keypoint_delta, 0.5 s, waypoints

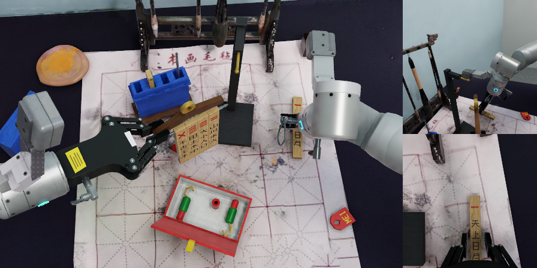R 186 783 374, 3 93 37, 100 0 -9, 27. L -57 565 260, 84 23 49, 50 1 -87, 8. Camera 808, 0 91 41, 100 0 0

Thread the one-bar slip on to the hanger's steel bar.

R501512506495501500504501500 L500500500496500507504500493
